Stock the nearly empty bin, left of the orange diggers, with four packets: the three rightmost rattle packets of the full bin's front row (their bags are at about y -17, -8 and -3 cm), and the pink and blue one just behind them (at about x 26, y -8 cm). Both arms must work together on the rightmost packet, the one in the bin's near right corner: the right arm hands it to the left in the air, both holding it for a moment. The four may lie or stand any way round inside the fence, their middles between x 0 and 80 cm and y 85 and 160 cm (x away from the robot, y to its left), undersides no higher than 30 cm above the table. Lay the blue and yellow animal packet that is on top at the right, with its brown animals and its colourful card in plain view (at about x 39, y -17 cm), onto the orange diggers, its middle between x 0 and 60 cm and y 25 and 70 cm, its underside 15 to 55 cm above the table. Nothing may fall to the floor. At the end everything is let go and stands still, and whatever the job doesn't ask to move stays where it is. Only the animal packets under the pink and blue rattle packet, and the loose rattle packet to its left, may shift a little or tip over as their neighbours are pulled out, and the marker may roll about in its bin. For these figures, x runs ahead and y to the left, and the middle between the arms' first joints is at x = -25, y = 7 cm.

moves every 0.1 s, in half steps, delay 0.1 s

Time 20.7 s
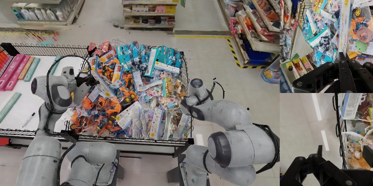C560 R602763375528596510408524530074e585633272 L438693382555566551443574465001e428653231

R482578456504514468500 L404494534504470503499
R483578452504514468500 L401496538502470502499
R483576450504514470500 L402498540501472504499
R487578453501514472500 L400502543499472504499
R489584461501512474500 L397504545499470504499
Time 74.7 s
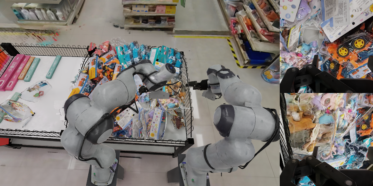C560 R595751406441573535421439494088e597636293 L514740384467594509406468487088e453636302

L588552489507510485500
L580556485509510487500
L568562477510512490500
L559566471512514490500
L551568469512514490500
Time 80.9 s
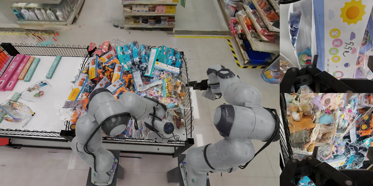C560 R595751406441573535421439494088e597636293 L530796348487592537406477524088e468645312

L513522498
L513518496
L511514496
L509514496
L509514496
L509514496
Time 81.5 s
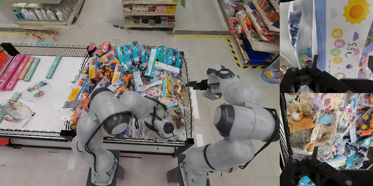C560 R595751406441573535421439494088e597636293 L530798348488592536405478524088e469646314

L507512495
L505506497
hold
L502496500
L500496500
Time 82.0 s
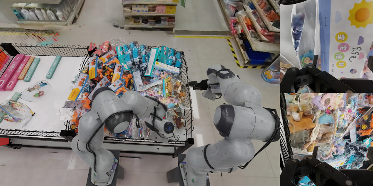C560 R595751406441573535421439494088e597636293 L531800348488593535405479524088e470647315

L498496500
L498496500
L498496500
L498496500
L498496500
L498496502
L498496500
L498496502
L498496500
L498496502
L498496500
L498496500
L498496502
L498496500
R500500500500500500460 L498496500500500500460
R500500500500500500460 L498496500500500500460
R500500500500500500460 L498496500500500500460
R500500500500500500460 L492502498500498502460
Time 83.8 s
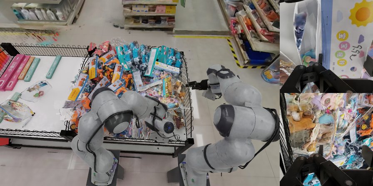C560 R595751406442573535421439494064e597636293 L532799348489593535405480524072e470647315

R500500500500500500474 L492504498500498502460
R500500500500500500483 L494502501500498500460
R500500500500500500493 L494502501500498500460
L494502501
L494502501
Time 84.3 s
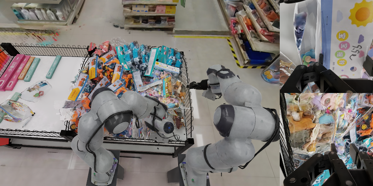C560 R595751406442573535421439494030e597636293 L532799348489593535405480524071e470646315

L496502501
L496502501
L496502501
L496502501
L496502501
L496502499
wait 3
L502472500
L508442500
L510440500
L514414501
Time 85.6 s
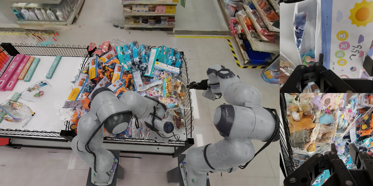C560 R595751406442573535421439494030e597636293 L531797347488593534405480523071e468645313

L516398499
L519392498
R479522502 L519384498
R458544504 L517380497
R442562507 L517380497
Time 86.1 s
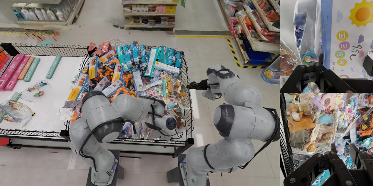C560 R594752407442574534420440494030e597636295 L533782348488593534405480522071e461639303

R429574508 L517378497
R427580506 L515378497
R432578505 L515380495
R438574504 L511380496
R442570505 L511380498
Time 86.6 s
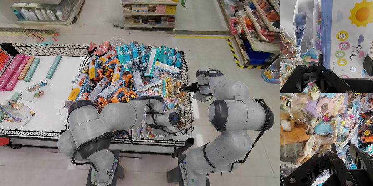C560 R582764408442574533420440495030e595639302 L533765349488593535405479521071e453635290

R446566508506502501500 L511380498
R455560512506504501500 L508378500
R464558517506504501500 L508376502498506498490
R471554521 L506378501498506498490
R477548524 L502380502496506497490
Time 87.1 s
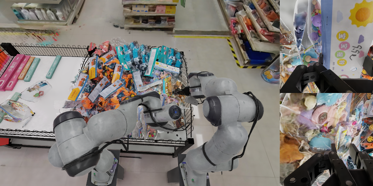C560 R572777409441574533421439495030e592643311 L529746352487592536405478521071e444634277

R479544524 L500382502496506497490
R481540523 L500390502494506497490
R486528518 L507412497494508497490
R489522516 L509424494494508497490
R491514515 L512434490494508497490
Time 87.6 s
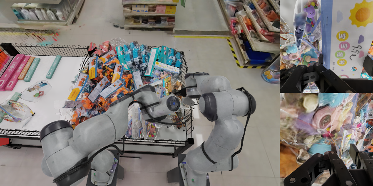C560 R568784411441574533421439495030e591646317 L525732356486592537405478520071e438634271

R491512513 L514438491493508496490
R492510511 L516440489493508496490
R494510509 L518444489493508496490
R496508509 L521448488493508496490
R496508507 L521452486493508496490
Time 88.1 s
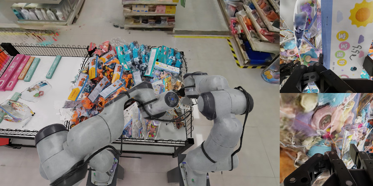C560 R567786412441574533421439495030e591648319 L522725357486592537405477520071e435634268

R496506507 L522454484493508496490
R496508507 L522456484493508496490
R496506507 L522456484494508497490
R498506508 L524462482494508497490
R499504506 L526466483494508497490
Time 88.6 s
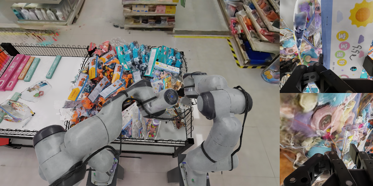C560 R566786413441574533421439495030e591648320 L521722358486592537405477520071e434635267

R499504506 L528470483493508496490
R501502504 L528472483493508496490
R501502504 L528472483493508496490
L528472481493508496490
L525476485494506497490
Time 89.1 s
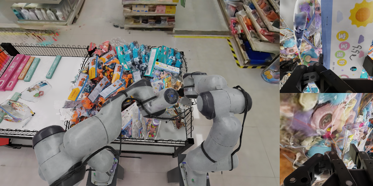C560 R566787414441573535421439494030e590649321 L522720357486592536405478521071e434635267

L518484491
L509494496
hold
L500506502
L500506502
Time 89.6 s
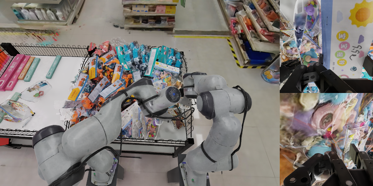C560 R566787414442573536421439494030e590649321 L524717356488593535405479524071e434635267

L500506502
L500506500
L500506500
L502506500
L502506500
L502506500
L502504500
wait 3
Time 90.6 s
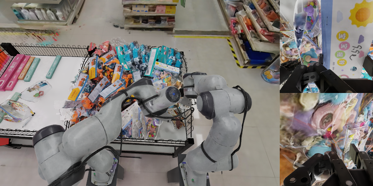C560 R566787414442573536421439494030e590649321 L524718356488593535405479524071e434635267

hold
R500498498500500500470 L483492523
R500498498500500500470 L463484544
R500498498500500500471 L445478561
R500498498500500500486 L432472574
R502500498498500500492 L428466577502502498490
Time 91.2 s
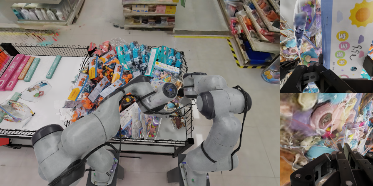C560 R566787414441573536421439494007e590649321 L519717362488594532405480523071e433634268

R502500498498500500493 L426462575
R502500498500500500493 L424458575506502499490
R502500498500500500493 L425454573506502499490
L426454573506502499490
L425454573508502502490
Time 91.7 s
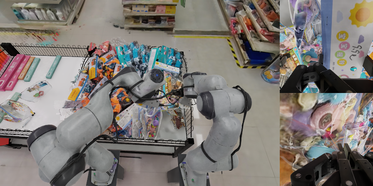C560 R566787414441573536421439494007e590649321 L508714373489595530404482523071e432634269

L424456575508502502490
L426456573508502502490
R502492498501498506493 L424458575508502502490
R502486498502496513494 L424458575507502504490
R500478498501494516493 L424460575506502503490
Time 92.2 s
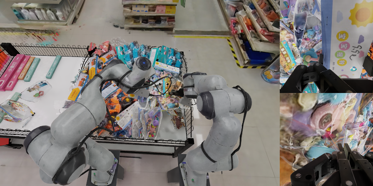C560 R566787414441572536422438494007e591649321 L494708387490595530404483523071e430634270

R498472500502492521494 L424462575506502503490
R496468499504492523494 L424464577506502503490
R494466501506490524495 L426468577505502505490
R494466501506488522495 L423470579505502505490
R494466499506488522496 L423472579505502505490
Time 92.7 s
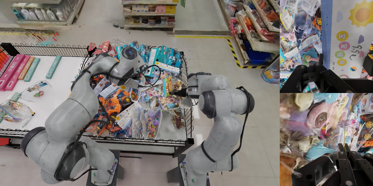C560 R566784413433565536429430493004e593649321 L482704396491595530404484523071e429634272

R494466499506488522497 L423474579505502505490
R494458501504488519500 L420474576505500505490
R494448501505488515500 L416474573505500505490
R493440503504490513500 L417474571505500507490
R493426505504492511500 L413476569505500507490
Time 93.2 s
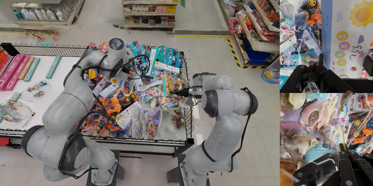C560 R567779413425556535438423490001e596648320 L466701408492595530404485522071e430633276

R489416502502492509500 L411476568505500507490
R488410500503492507500 L412478566505502507490
R487404495503492505500 L408478563505502505490
R487400493503492505500 L406480561505500505490
R487400491501492504500 L407480557505500505490
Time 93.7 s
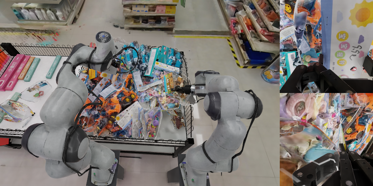C560 R567769414424554535439421489000e596645315 L452698417491595530404484522071e430633280

R487396491501494504500 L408482555505500505490
R489394492501494504500 L408482553505500505490
R490394490502494502500 L408484551505500505490
R492392490500494502500 L407484549506500503490
R492388488500494502500 L405486547
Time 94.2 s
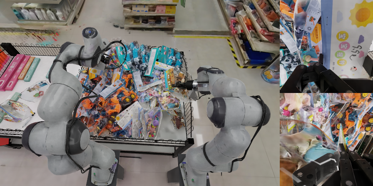C560 R566753414423553535440421488000e595640305 L435697424489594532404482520071e429633283

R494390489500494502500 L408486545
R496390489500494502500 L406488543504500501490
R498392491 L406488541506498501490
R498394491 L407490539
R502394498 L405492538
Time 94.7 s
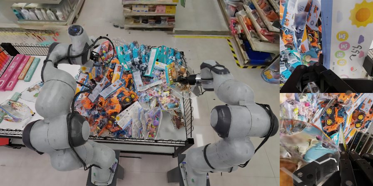C560 R565734413422552535441420487000e594636293 L416696430488594533404481519071e429633288

R507392505 L403492536506500503490
R510394510 L403490538
R517394520 L403490538
R522398525 L403490538506498503490
R525400529 L403490538
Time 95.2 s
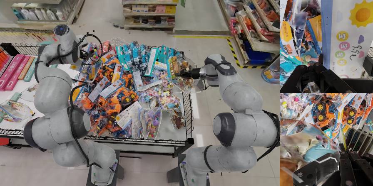C560 R567719414422552535441420487000e594634286 L400696433488593534404481518071e429634292

R530404534 L401492538506498503490
R533406539 L399492537
R535410541496496497500 L399492537
R538414546496496497500 L397490539506498503490
R541420553496496497500 L397490539506498503490
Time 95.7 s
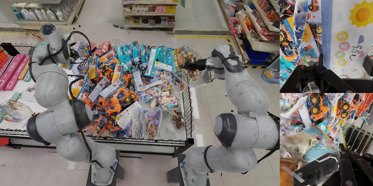C560 R572702419422551535442420487000e595634285 L383697437488593536403481516071e429635300

R542426557497494495500 L397490539505498505490
R543430561495494495500 L395492538505498505490
R545432564495494495500 L393492538503498505490
R545432564494494497500 L395492538503498505490
R545432564494494497500 L393492536503498505490
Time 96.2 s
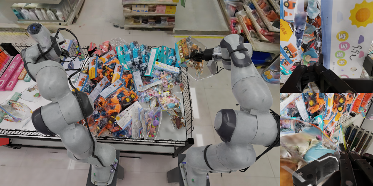C560 R579686427421551536442420486000e597635290 L364696442487591538403480514071e428638311

R546430564495494495500 L393494534
R547432562495496495500 L396494532
R535452550495496495500 L394494530502498502490
R522476535495496495500 L394494532
R512494523495496495500 L396494531
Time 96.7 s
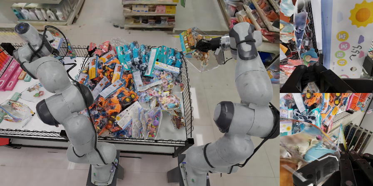C560 R586675434421550536442419486000e599637297 L345696447485590540403478512071e425643322

R507502516495496495500 L396496531502500502490
R506502511495496495500 L396498532
R506500509495496495500 L398502533502498502490
R506496511497496495500 L399514535
R504494511 L401524536
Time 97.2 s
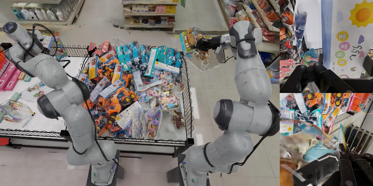C560 R586676435421552533441420487000e599638300 L328697451483590541403477510071e417652332

R502494509 L405532536
R499496504 L415548536
L428562537500500500490
R496498497 L438568535
R497498495 L457576532498500498490
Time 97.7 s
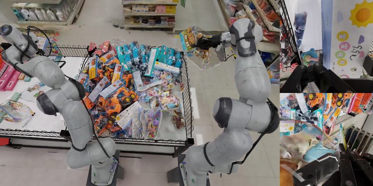C560 R587675437422553533441421487000e600639302 L316706456483590540403477510071e408663340

R499500496 L468578530
R499500496 L476578528
R501500496 L483580525500500498490
R499500496 L485580524
R499500496 L488580522
